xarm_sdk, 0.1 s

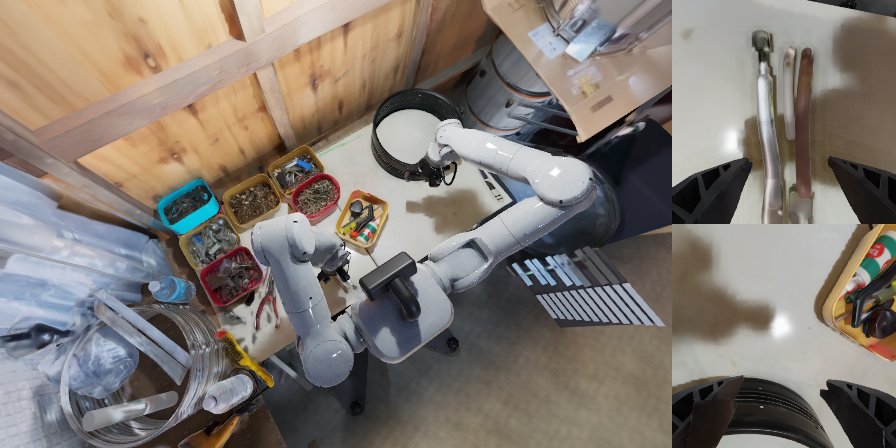R 305 -364 200, 6 12 -99, 46 88 14, 64. L 200 46 25, -13 -1 -99, -19 98 1, 56. Camera 27 151 1258, 26 -16 -95, -53 -85 0
right.set_servo_cartesian([304.8, -364.1, 199.9, 172.0, -0.2, 152.3])
right.set_gripper_position(691)
left.set_servo_cartesian([200.0, 46.0, 25.1, 179.4, -7.6, -169.2])
left.set_gripper_position(602)

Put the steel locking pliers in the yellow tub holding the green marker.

right.set_servo_cartesian([304.7, -364.1, 199.9, 172.0, -0.2, 152.4])
right.set_gripper_position(680)
left.set_servo_cartesian([197.8, 44.6, 16.4, 179.5, -8.2, -168.8])
left.set_gripper_position(167)
